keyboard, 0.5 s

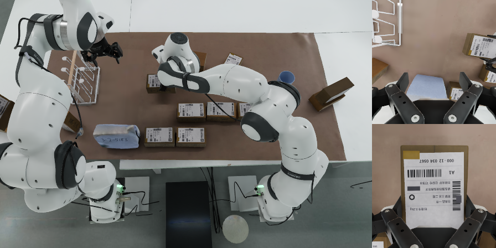R -139 1041 643, -30 95 -1, 0 1 100, 85. L -338 817 599, 0 100 -1, 99 0 17, 88. Camera 1135, -1 93 37, 100 1 0

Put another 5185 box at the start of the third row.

R> f30 x40 L> f1 s1
